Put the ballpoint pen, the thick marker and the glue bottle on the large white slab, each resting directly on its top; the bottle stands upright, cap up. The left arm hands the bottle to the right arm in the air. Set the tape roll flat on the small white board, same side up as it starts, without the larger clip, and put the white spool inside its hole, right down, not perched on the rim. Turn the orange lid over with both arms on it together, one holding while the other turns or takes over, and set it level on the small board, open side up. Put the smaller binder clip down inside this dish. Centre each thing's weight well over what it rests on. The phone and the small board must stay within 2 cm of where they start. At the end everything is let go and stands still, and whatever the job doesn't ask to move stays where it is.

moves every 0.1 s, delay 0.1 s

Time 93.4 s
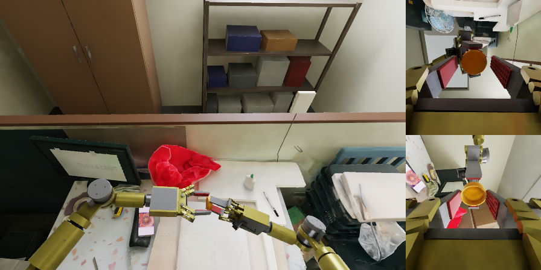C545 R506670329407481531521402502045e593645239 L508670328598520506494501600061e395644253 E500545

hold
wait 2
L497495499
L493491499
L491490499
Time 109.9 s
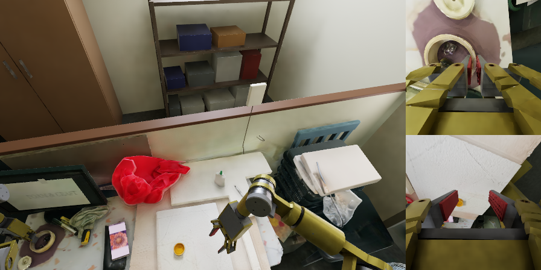C546 R515706304467593483546500411056e600636270 L313742316500600499400500508008e362629262 E500545

L501483499500500500506
L501466500
L512463493
L523463484
L528465480
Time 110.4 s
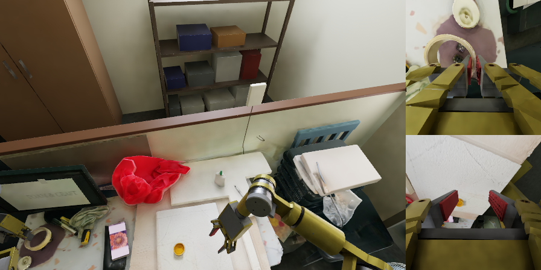C546 R515706304467593483546500411056e600636270 L317728314500600499400500509008e365633256 E500545

L531467478
L532467478e534513487
L532466479e535511492
L533466481
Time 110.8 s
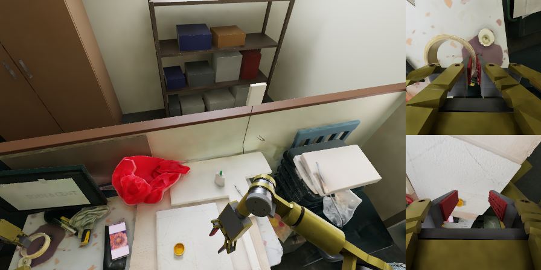C546 R515706304467593483546500411056e600636270 L330712304499600499400500509008e377639247 E500545

L532466480
L518482488
L504497498e508501503
Le505500505
